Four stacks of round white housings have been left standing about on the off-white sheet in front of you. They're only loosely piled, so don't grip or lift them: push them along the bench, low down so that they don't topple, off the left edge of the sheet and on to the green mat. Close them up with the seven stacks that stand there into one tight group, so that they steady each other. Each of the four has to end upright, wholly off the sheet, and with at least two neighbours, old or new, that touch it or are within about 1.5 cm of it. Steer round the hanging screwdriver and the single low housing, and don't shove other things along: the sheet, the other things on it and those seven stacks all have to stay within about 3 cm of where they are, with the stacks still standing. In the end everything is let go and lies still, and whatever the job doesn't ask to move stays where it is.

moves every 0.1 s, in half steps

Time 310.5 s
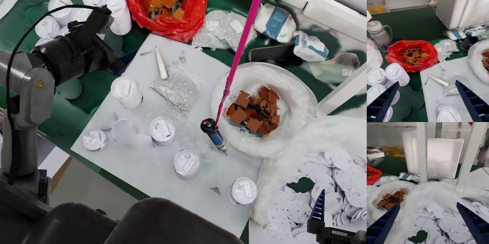C576 R586724265520528594598499480101e520706159 L458724359554559560573501432101e409716263

L506502503508496493500
L512504505514492488500
L515514503521486480491e504514420
L521514505529482473491e507512405
L522524499531480474487
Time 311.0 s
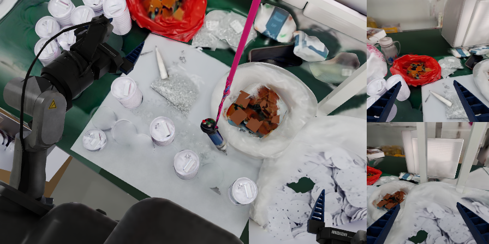C576 R586724265520528594598499480101e520706159 L463723362555534576581503441092e412718250

L523526501533478473491
L525528500534476475487e512496434
L524530498532476476491e477492467
L529534486532472483483
L526542481526466486487
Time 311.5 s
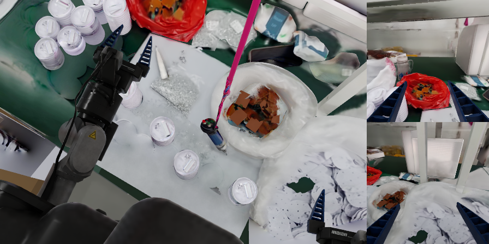C576 R586724265520528594598499480101e520706159 L468728363536496593593501464069e416719237

L525546462508462493478
L522542452491458500484
L511538444472460499482
L501542440460468501489e502498492
L496534438453472498492
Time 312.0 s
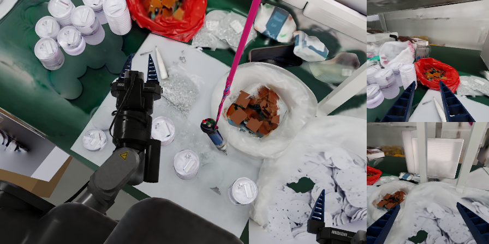C576 R586724265520528594598499480101e520706159 L469737351502513599600501498041e423719234

L500532441453476498500
L494526447456476494500e512506526
L498518451457478492500e512508543
L497512454457480492500
L497512454458480489500
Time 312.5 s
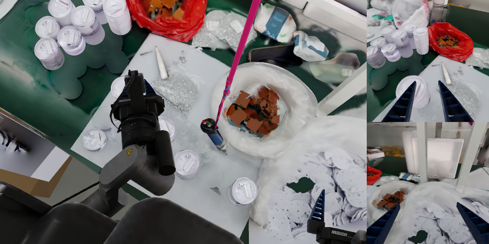C576 R586724265520528594598499480101e520706159 L466746336483553583598501520039e427720240

L497512456459480488500e523504558
L495510462462482489500e520502562
L496504477472486490500
L499502485482490492500
L502502492490494494500e502500520
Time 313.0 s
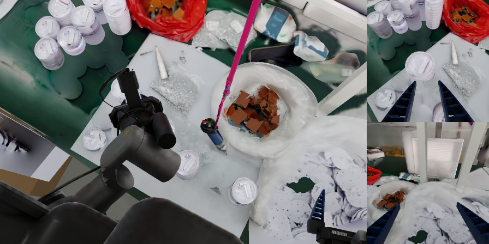C576 R586724265520528594598499480101e520706159 L464749327478575562595501533039e431721249

Le495500516
L502496504
hold
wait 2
L499518498489500497500
L495540496477498492500
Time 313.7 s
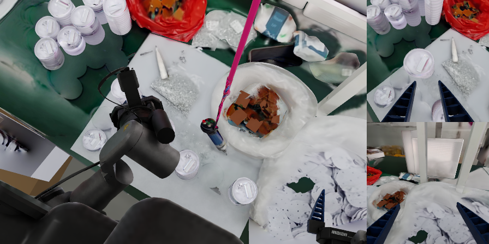C576 R586724265520528594598499480101e520706159 L464751327480579557594500533039e431721252

L490568494464494488500
L492586493456492483500e490496544
L490592503466492487500e477496545
L485592515478494494500
L487566523489498497500
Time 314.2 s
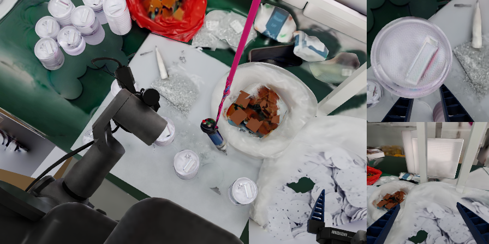C576 R586724265520528594598499480101e520706159 L463773327487594532593500537039e429720258

L482536530e471492539
L485512531506498503500e463492536
L482502526513500507500
L484504525520500507500
L472508529525496512500
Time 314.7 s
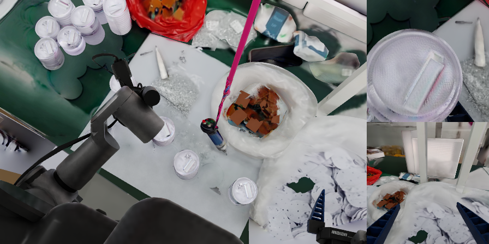C576 R586724265520528594598499480101e520706159 L459775336484589542592499538039e423719264

L453520539521490514500e467492518
L442526557519486510500e466488534
L435514572508488507500
L442504568498488501500
L438496575496488497500
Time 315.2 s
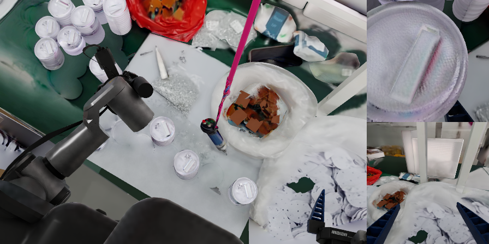C576 R586724265520528594598499480101e520706159 L445780350474585547588500548039e418716270

L437496573496490497500
L441496567503492501500
L447496558509494504500
L463498541511496508500
L472498529511498508500
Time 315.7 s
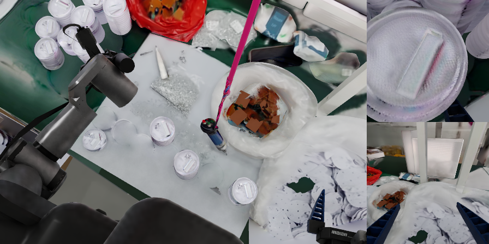C576 R586724265520528594598499480101e520706159 L433779364470582549585500553039e416713277

L489500513506500503500
L495500503
hold
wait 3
L512490480495502498500
L526480461491502496500
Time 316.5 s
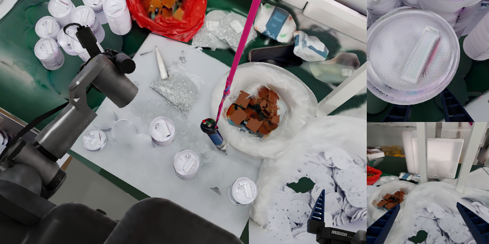C576 R586724265520528594598499480101e520706159 L434777363470581550585500552039e416713277

L548466433480506488500
L564460413470510482500
L575450411469510481500
L578448410467510481500
L585442413474510485500
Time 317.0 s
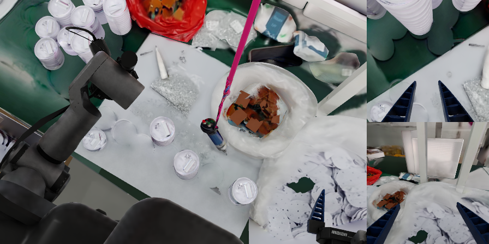C576 R586724265520528594598499480101e520706159 L451766340485595527589501546039e417712278

L588438418483508489500
L584444416490506494500
L572446411495506503500e473392622
L582456403499508503500e528416594
L585466410503508501500
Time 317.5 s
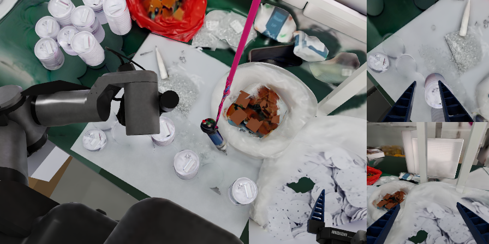C576 R586724265520528594598499480101e520706159 L473754317490598520589500545039e415695300

L584486416500508500500
L584498416497506499500e589482525
L563508436496504497500e567486514
L548512458496506497500
L522508481
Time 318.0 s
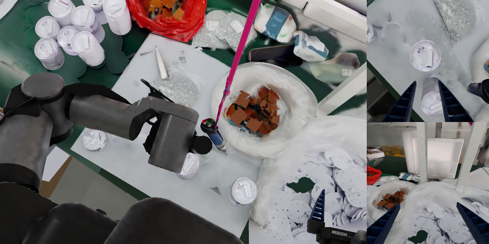C576 R586724265520528594598499480101e520706159 L488755300492598517591500542039e430691305

L511502492
hold
L503498501
L503498501
L503498501
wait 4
L498528505503490501500
L494556510506480503500
L487588505506478506500
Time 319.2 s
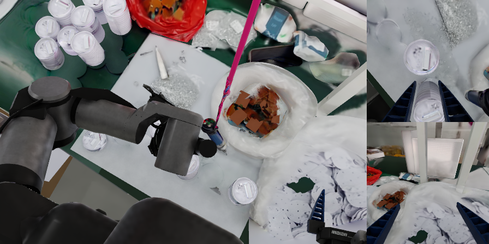C576 R586724265520528594598499480101e520706159 L489762302490597521587498550039e432693303

L486604499503480505500e508516486
L480582504500488504500e500500500
L476546522
L473520533501498502500
L462510530502496504500
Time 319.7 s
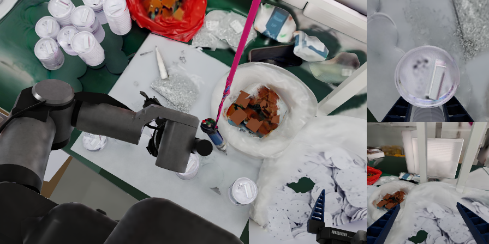C576 R586724265520528594598499480101e520706159 L485776306487597521583499556039e430694303

L444514535505494504500
L431522540505492504500
L416520546506492506500e446480509
L410514549507492508500e446478509
L407508551507496510500
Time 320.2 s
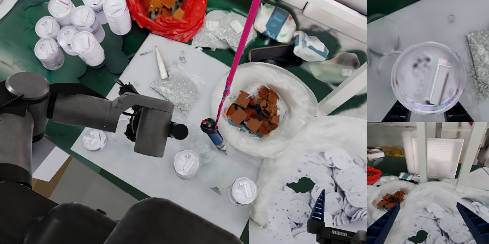C576 R586724265520528594598499480101e520706159 L468779319482595526580499561039e418689305

L410506549507498510500
L407504546507500510500
L407504546507502508500
L406506544507504508500
L407506546507504510500
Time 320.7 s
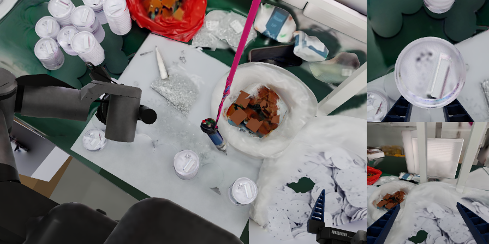C576 R586724265520528594598499480101e520706159 L447779333477591534581499559039e405683305

L409504545507508510500
L409504550507510508500e445480482
L408504552507510508500e447480481
L412506555507510505500
L422504554506512506500
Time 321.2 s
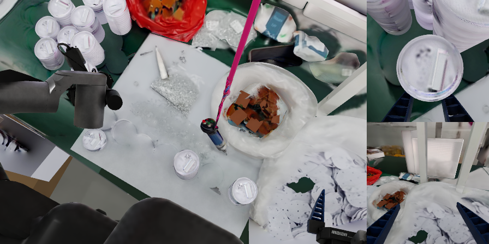C576 R586724265520528594598499480101e520706159 L427779348477587543587499549039e394677302

L427504549504512507500
L448504535502508504500
L459504525502506504500
L479504507
L485504497
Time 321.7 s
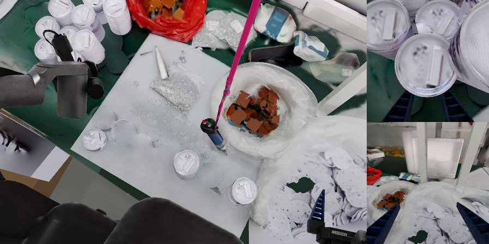C576 R586724265520528594598499480101e520706159 L419778356478585547590499543039e390674301

L490504494
L490504494
L492504493
L492506493
L493504495
L496502497
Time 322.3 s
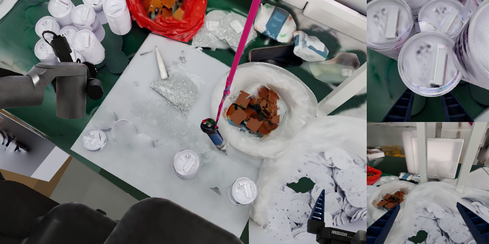C576 R586724265520528594598499480101e521706158 L418779355478586547590500543039e390674301

hold
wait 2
R491508500494492501496 L514490479497500499500
R479516500488482502500 L529480457
R469526501479470503489e578472467 L559468436493498495500
R462532500473464501491e596468471 L580460425490498494500
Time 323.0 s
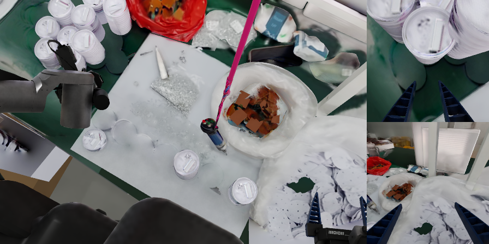C576 R581728265505539592600499495092e531703155 L424775344477588542589502545039e390673301

R452538499470458498484 L599454423491500491500
R453536501469456497488 L611452424490500490500
R454536503468456495481 L610452422491500491500
R454536503468456492486 L611450424493502492500
R451538502472458490479 L610452422494502494500e569542517
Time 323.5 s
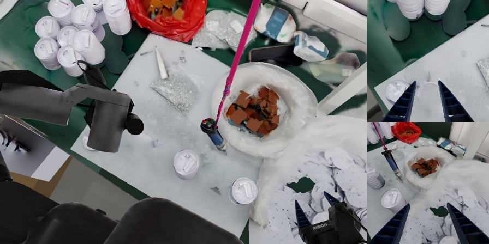C576 R569738265475564573594499533063e554697157 L449765322481592534589501546039e400677305

R451540502473458488485 L611454424494502494500e585542518
R451540502472456486483 L612456421497502495500
R452536503473456483490 L610456422500502496500
R454536503476456481491 L612462416
R454536503478456480495e572468570 L609464416498502496500e647470523
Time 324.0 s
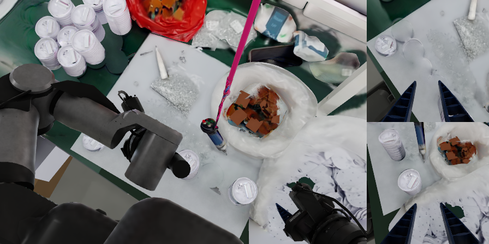C576 R556749264463583542575500566041e571694171 L475755300483594529588501548039e427686307

R455534502480458479500e569466572 L609470420
R461532499480460477500 L609476425501504497500
R467526502486468483500 L601492422
R473516505492476489500e526484552 L597504427499502498500e614486458
R486508503496488493500e528472530 L574512444e585482467
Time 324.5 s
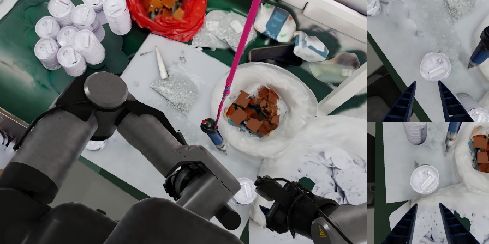C576 R548756264467592521555500584039e581690185 L499754279484595527588501547039e458682303

L553514464501502497500
L526508486
Re506490503 L511500496e511490499
Re505490502 L505496504
L506494506
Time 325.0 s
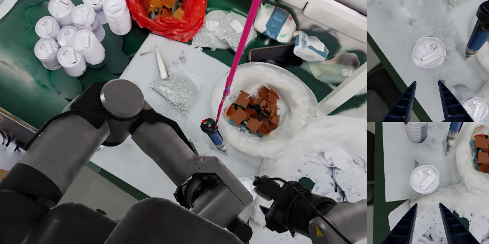C576 R548756264468593521554500584039e583687187 L504756275485595527589501546039e465681300

L503496505
L505496504
L502496504
hold
hold
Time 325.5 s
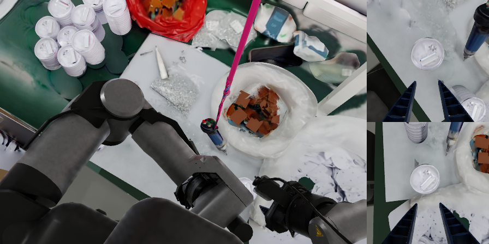C576 R548756264468593521554500584039e583687187 L504755276486595527589500546039e464681300

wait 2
L502528499496498497500
L504554498494498497500
R499528498 L494588497492498498500
R499556498500496500500e497504504 L491608496490498499500e485528492
R495586496e489518508 L481594508493496499500e483520498
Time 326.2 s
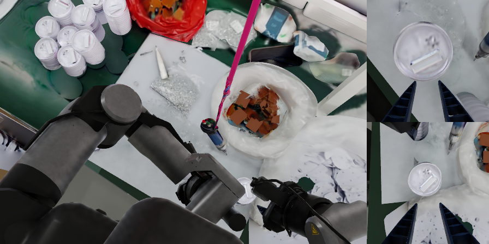C576 R548763265468592521552499585039e582688187 L505773276489597522588499547039e462685299

R496598497498496501500 L478566526
R478576505 L474536528499498503500
R468548513 L470518525502496504500
R463522520 L463508532506492506500
R465508519 L449506537508488507500
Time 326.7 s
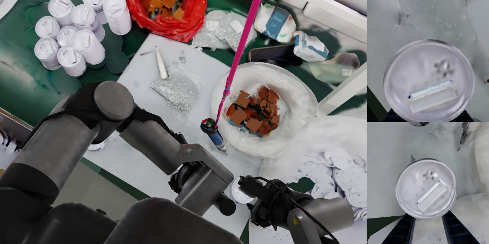C576 R542777267467592520551500586039e577696192 L499779285486596525586499551039e456686302

R453508523500502500500 L435504549511486508500
R442512527 L426504552510486510500
R422512533501502502500 L420506555510484510500
R415512537 L420506553507486508500
R410506540503502505500 L416504550506488506500
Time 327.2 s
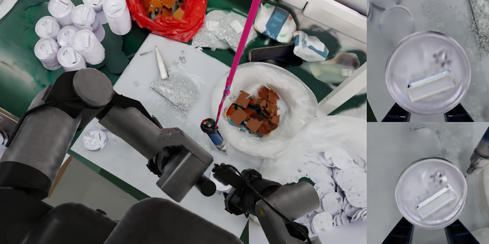C576 R525779275467592521554500584039e569704200 L481779300477592531579499561039e446683307

R413500541504504507500 L416504550506488506500
R413500541504506507500 L416506546504490507500
R413500541505506509500 L416506546503490505500
R412498543507506510500 L414506542502492504500
R415498544507506510500 L411504542500492504500e423492505
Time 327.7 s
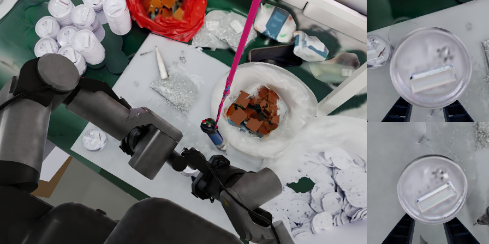C576 R504779286463588528559500581039e557711208 L461779313471590533574499568039e430678312

R412500543508508511500 L410504540500494504500e421492502
R413500545508508511500 L412506539502494504500
R414500542507508512500 L413506536
R415500544508510511500 L410506535500498504500
R417500548508512511500 L408504536
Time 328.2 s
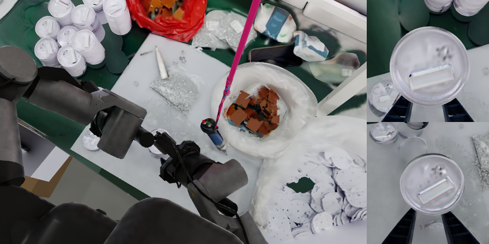C576 R483779299457582539566499575039e543715214 L440779325468589534572499570039e413673312

R415500544508512511500 L410504535500500504500
R426500540507510510500 L406504537503500505500
R432500535505508509500e469494535 L408506536504502507500e441490480
R454502528503506505500e490490535 L408506541505502509500e445494478
R469500522504502500500 L411506542504502507500
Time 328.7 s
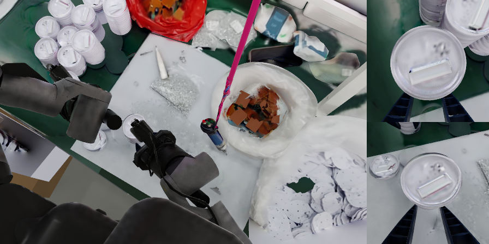C576 R467779308455576546572500569039e534716220 L420779337466586538574499568039e400668308

R485500510 L422504540506504506500
R492500502e516492516 L430502538507504508500
Re526490518 L450506525504502507500
R504502500 L464504517
L480504504
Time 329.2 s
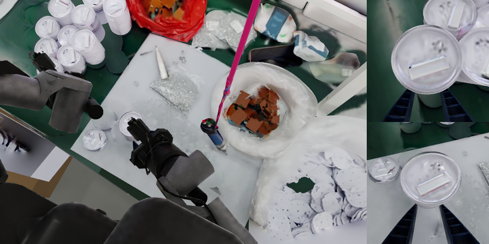C576 R466779308455576547572500569039e535714223 L408778346464583543575499566039e395666307

L487504498
L492506493
L492506493
L493506492
L493506492
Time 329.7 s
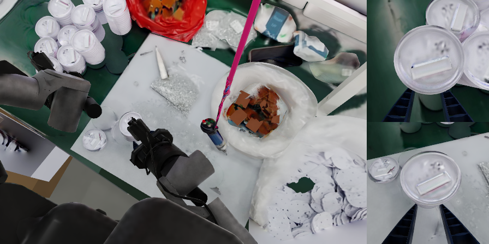C576 R466779308455576547572500569039e535714223 L407779346463582543575499566039e395666307

L495504496
L498502496
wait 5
R517490486 L518488483499502498500
R536482469 L535476465496504497500
R565476448500496500500 L567456452491508491500
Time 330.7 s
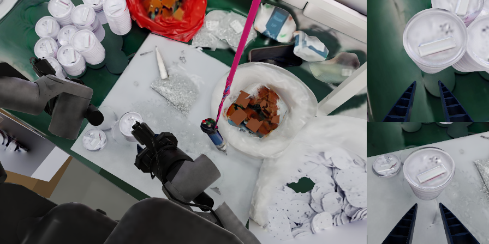C576 R470776304455576547571500570039e541714219 L411777338464584540576502565039e395665307

R585472438497494499500e592488448 L591438450487510484500
R603472435498494496520 L606430449484512484500
R605468434499494498520 L606428447485510485500
R610470431498494496536 L612432446491508487500e520492512
R611470433498494496526 L611436444494508489500e535508518
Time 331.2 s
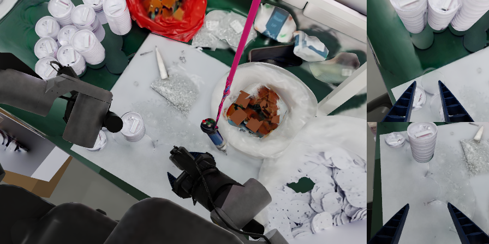C576 R496768287453577542567500574075e565706204 L435761323476592531581501559039e398659309

R610470433499496498528 L619454435495506491500
R610472433499496498516e571432421 L618462433497504495500
R603474435498496496512e559428425 L620480437496506493500
R599476439498498496505 L612494439496506493500
R577482453 L584506457497504495500
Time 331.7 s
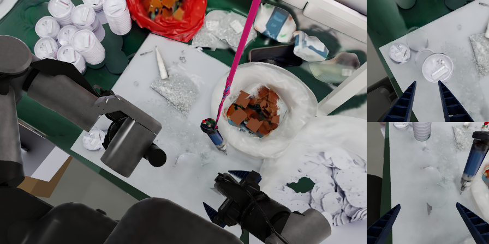C576 R520761271452578539563500577100e582689188 L462757305481595526583501556039e417668314

R559488466499498498500 L564512472497504495500
R527494483 L530508493
R511500496 L513500500
L506496506
L506496506
L504496507
L503496505
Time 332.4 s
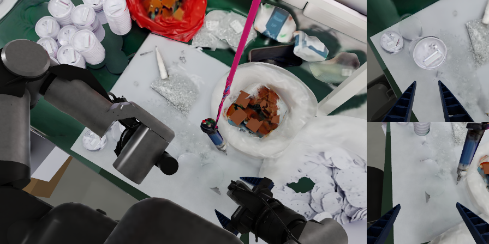C576 R525760268452579539563500578100e586682184 L468758302483595525583500555039e423671314

L503496505
L502496504
hold
hold
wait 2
L502530499504500503500
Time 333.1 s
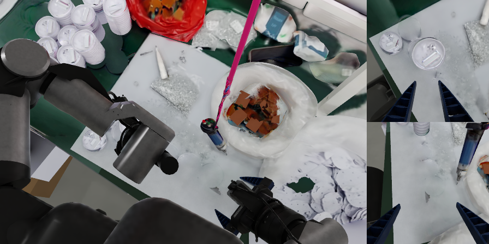C576 R525760268452579539563500578100e585682184 L468758303483595527583499555039e424672314

L502560499505500504500
L494592494503500505500
L488608495503500505500
L478582505
L473552517
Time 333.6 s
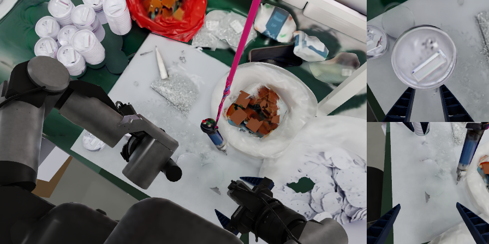C576 R525760268452579539563500578100e585682184 L468777305481593531584499555039e427681311

L467524527499498503500
L461512524499494503500
L449506532502490504500
L437506543502488504500
L425506555504486507500
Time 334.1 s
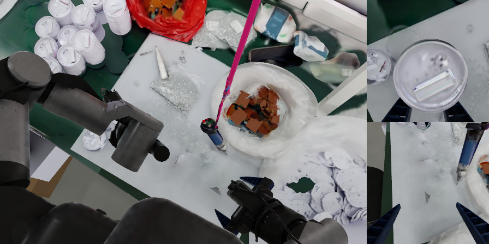C576 R525760268452579539563500578100e585682184 L457779316478592532580499560039e419678311

L417504557505484509500
L416506555507486508500
L413506554507488510500
L411506551508490511500
L411506551508492511500e458498486
